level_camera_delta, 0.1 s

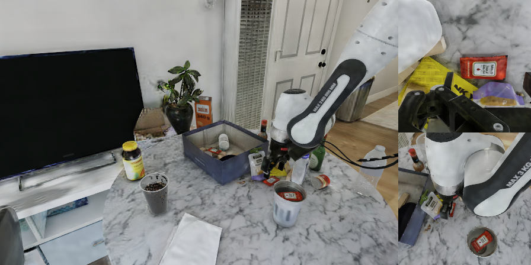R 286 544 702, -5 100 5, -81 -1 -58, 85. Camera 587, -1 45 89, 100 2 0

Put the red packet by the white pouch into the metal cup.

R499502502501501500501
